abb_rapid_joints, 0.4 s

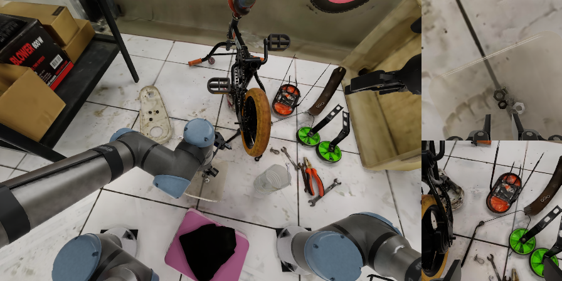R joints -72 -53 -111 -78 83 15, 373 -386 423, 48 2 -87, 1 -100 -2, 88. L joints -119 -88 -131 -51 90 7, 276 22 70, 0 0 -100, -59 -80 1, 26. Camera 67 7 743, 45 -3 -89, -1 -100 3
T_ROB_R: MoveAbsJ [-72.1,-53.3,-110.8,-77.7,82.6,15.1], vmax, fine, tool0;
T_ROB_R: g_MoveTo 87.5;
T_ROB_L: MoveAbsJ [-119.2,-88.4,-131.0,-50.8,89.8,6.9], vmax, fine, tool0;
T_ROB_L: g_MoveTo 25.7;

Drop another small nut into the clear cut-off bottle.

T_ROB_R: g_MoveTo 87.6;
T_ROB_L: MoveAbsJ [-118.7,-89.4,-132.6,-48.2,90.0,27.6], vmax, fine, tool0;
T_ROB_L: g_MoveTo 25.3;
